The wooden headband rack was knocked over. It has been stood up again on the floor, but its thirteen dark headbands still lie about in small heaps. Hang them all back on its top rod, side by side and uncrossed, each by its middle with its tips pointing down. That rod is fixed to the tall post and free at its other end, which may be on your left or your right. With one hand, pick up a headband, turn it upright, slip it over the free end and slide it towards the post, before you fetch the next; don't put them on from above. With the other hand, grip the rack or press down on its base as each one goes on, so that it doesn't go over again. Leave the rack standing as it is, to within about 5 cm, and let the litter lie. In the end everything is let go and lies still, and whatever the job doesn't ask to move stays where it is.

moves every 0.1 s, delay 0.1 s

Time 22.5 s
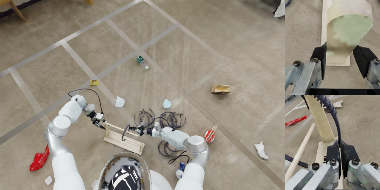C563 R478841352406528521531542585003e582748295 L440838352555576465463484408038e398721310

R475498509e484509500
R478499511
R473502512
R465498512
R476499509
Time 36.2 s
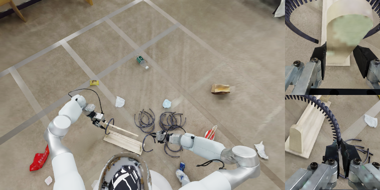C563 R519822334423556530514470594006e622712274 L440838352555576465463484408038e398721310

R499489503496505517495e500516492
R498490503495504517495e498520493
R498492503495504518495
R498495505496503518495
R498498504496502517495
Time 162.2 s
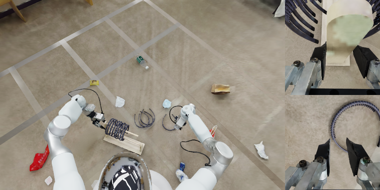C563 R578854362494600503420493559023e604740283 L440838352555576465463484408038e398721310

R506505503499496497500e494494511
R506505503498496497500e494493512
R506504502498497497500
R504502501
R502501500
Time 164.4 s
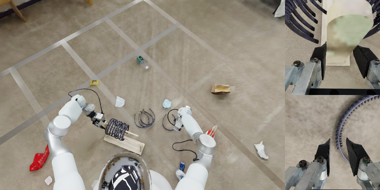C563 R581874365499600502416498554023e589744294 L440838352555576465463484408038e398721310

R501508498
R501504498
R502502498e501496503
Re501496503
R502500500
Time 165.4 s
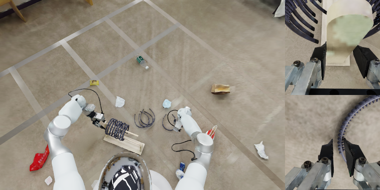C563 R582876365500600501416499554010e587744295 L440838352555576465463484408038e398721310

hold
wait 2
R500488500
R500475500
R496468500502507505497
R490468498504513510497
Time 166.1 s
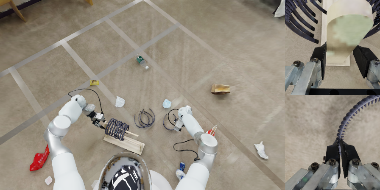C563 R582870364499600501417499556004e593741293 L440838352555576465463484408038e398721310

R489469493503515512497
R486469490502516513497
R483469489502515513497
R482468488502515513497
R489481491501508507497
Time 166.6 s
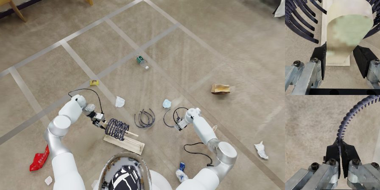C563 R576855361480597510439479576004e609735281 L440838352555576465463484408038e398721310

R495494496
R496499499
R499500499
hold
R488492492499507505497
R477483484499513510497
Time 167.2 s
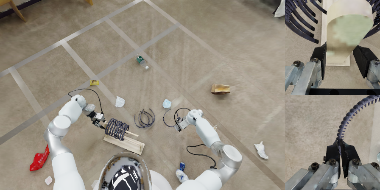C563 R573851360475596512445476580004e613733276 L440838352555576465463484408038e398721310

R473482480499514512497
R472483479498514513497
R472485479497514513497
R475485481497514513497
R475485480497513513497
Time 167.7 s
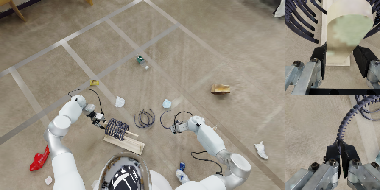C563 R560843351459589518474470592004e619731266 L440838352555576465463484408038e398721310

R476485480496513513497
R475484480495513513497
R476484481495513513497
R476483481495512513497
R477484480494512514497
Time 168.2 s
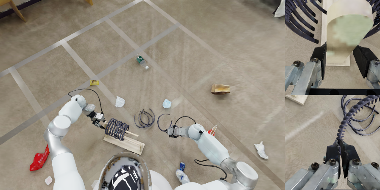C563 R547835343443579524505474596004e623729256 L440838352555576465463484408038e398721310

R476483480493512514497e505500480
R478483480493511514497e505500481
R477481481493510514497
R479482481492510514497
R478481482492510515497
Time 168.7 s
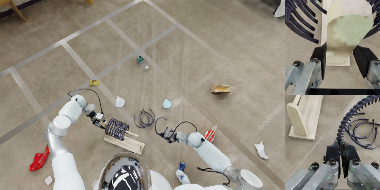C563 R534826334430565529531490595004e626728248 L440838352555576465463484408038e398721310

R479482481492509515497
R480482481491508515497
R481482482491508515497
R482482483491508514497
R482483482490507515497
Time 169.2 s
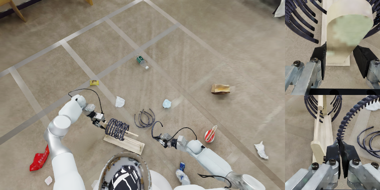C563 R524817327419548534546515588004e627728243 L440838352555576465463484408038e398721310

R482483483490506516497
R483485484490505515497
R482486484490505515497
R482486485490504516497
R483488485489503517497
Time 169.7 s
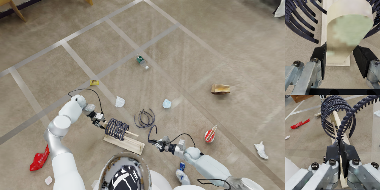C563 R515808320412530536546543578004e626729239 L440838352555576465463484408038e398721310

R485491488489504516497e493517491
R486494489489503516497e491520491
R486494491489502516497
R485498496494501514497
R482500499498501513497
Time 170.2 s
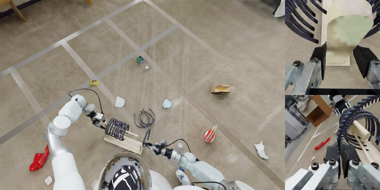C563 R507803315407509537533568566004e622738237 L440838352555576465463484408038e398721310

R479507502499501508497
R479513503
R484518503
R489522502
R492526502
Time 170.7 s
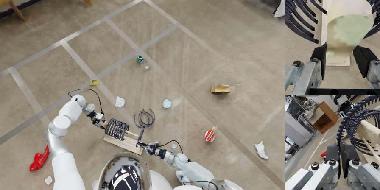C563 R497808316407500537526571565004e614750238 L440838352555576465463484408038e398721310

R491526504502500499497
R488524507507500497497
R485523509510500495497
R478518511510500494497
R474513512509500493497e481516505
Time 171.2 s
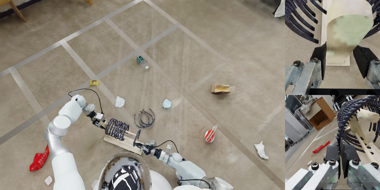C563 R490820318407501537530562572004e606759242 L440838352555576465463484408038e398721310

R479506509507500496497e485512502
R483501508503501499497
R485503507
R484500506
R487501505
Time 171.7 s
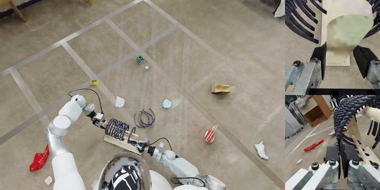C563 R480823323407504538533555577004e599764244 L440838352555576465463484408038e398721310

R490502504
R492501503
R493501502
R493501502
R493501502
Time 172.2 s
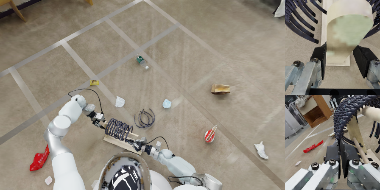C563 R475823325407504538533555577004e596766246 L440838352555576465463484408038e398721310

R494500502
R496500502
R499500501
hold
hold
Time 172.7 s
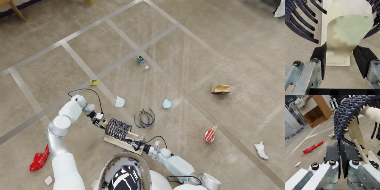C563 R473823326407504538533555577004e594767247 L440838352555576465463484408038e398721310

hold
R500501500501499500520
R500501500501500500520
R500500500500500500516
R499499499500500500507
hold
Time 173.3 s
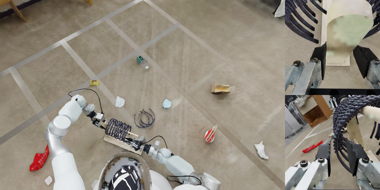C563 R474824326407504537533554577022e594767247 L440838352555576465463484408038e398721310

hold
hold
hold
R510500495500500499500
R520500491499500498500
R528509494498501490500
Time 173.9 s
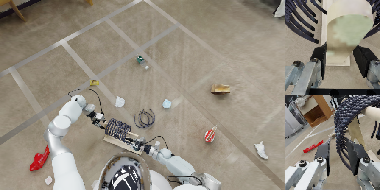C563 R475823324407504537533554577023e596766247 L440838352555576465463484408038e398721310

R529515501497503484500
R524516509498502482500
R520518514498501482500
R517517521498501482500
R517518523498501482500
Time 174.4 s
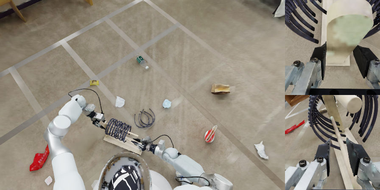C563 R489834327415534539552546572023e606758246 L440838352555576465463484408038e398721310

R514515525498501482500
R514514526498501481500
R511511527498500481500e493501517
R509509527497500482500e489504519
R506505528497500483500
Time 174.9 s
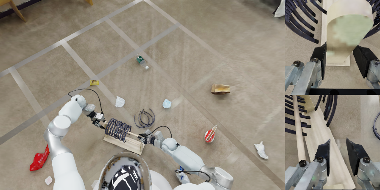C563 R497844339433564537566529569023e606756255 L440838352555576465463484408038e398721310

R508505529498500482500
R506505528497500482500
R506506526496499482500
R505504527496499482500e483478558
R506504526497500482500e485454576
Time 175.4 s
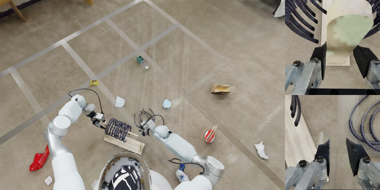C563 R501848351457585530573512567023e598756270 L440838352555576465463484408038e398721310

R507502518499498488500
R507504515499498489500
R507508512496500487500
R502503516498498488500e470462547
R504500513500498492500
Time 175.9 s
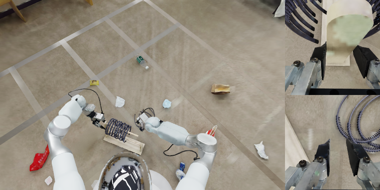C563 R503850358477594524574501568023e590739296 L440838352555576465463484408038e398721310

R506504509499500493500
R503507504498500493500
R500505507499499493500
R503505507498500493500e474481520
R504506508498500493500e472481519
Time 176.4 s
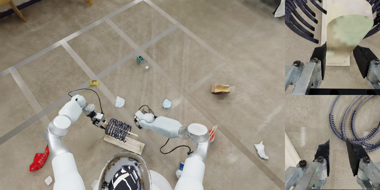C563 R504853361488597521572494569023e580731307 L440838352555576465463484408038e398721310

R503504509500499494500
R502502506500500497500
R502501501e495495503
R501500501e497495503
hold
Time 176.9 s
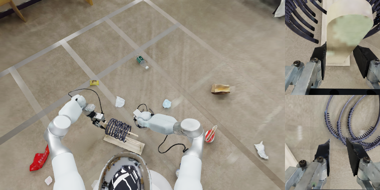C563 R505854363494598519572491569023e572726312 L440838352555576465463484408038e398721310

hold
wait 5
R500513503
R499526506501501500500
R502521504
R502519503e484500504
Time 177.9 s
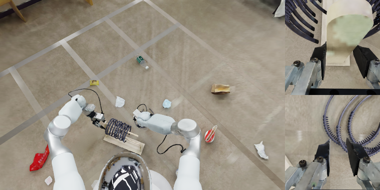C563 R504860364494598520572491568023e568728313 L440838352555576465463484408038e398721310

R500519506e481500504
R502519506
R503512504
R502510503
R500510503
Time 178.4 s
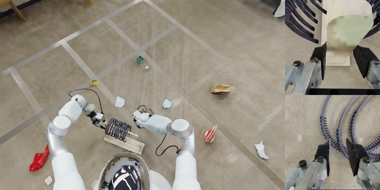C563 R504867366494598520573490568023e562731313 L440838352555576465463484408038e398721310

R500511502e490502501
R501510501e490501501
R501508502
R501507503
R501508501
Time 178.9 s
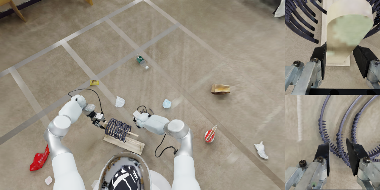C563 R503872367494598520573490568023e558732313 L440838352555576465463484408038e398721310

R500507501
R501505501
R501502500
hold
hold
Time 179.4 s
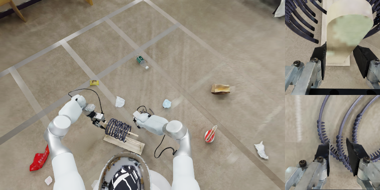C563 R503874368494598520573490568023e556734313 L440838352555576465463484408038e398721310

R500501499500500500477
R500501499500500500477
R500501499500500500485
hold
hold
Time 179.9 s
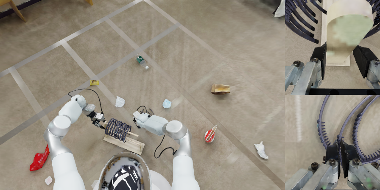C563 R503874368494598520573490568005e556734313 L440838352555576465463484408038e398721310

hold
R500487500
R500475500
R500472500501491502497
R500477498502483503497
R505481495503481502497
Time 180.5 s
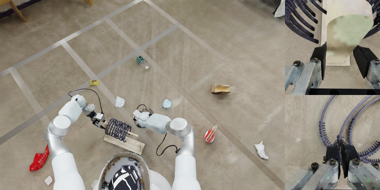C563 R503866368492597521569490572005e560728315 L440838352555576465463484408038e398721310

R505481495503480501497
R506481494503480501497
R507480494504481502497
R508481493504481502497
R508481492504481501497
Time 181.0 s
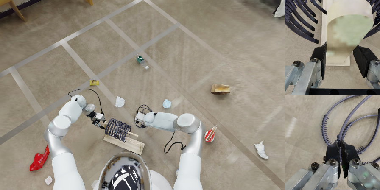C563 R506856366480595523537485592004e569714317 L440838352555576465463484408038e398721310

R508481493505481501497
R509480492505481502497e522482496
R511481491505481501497e523483494
R510481492506483502497
R508480492506482502497
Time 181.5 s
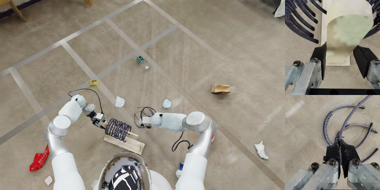C563 R510846363469592524503476597004e578704316 L440838352555576465463484408038e398721310

R511481491506482501497
R512481492507483501497
R512481492508483502497
R509489494504490501497
R505497497
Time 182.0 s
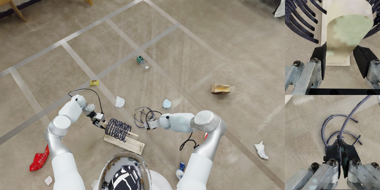C563 R514837359459588525475463589004e585694313 L440838352555576465463484408038e398721310

hold
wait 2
R504494498505493501497
R508488497509486501497
R513488495510485501497
R513488495511485501497
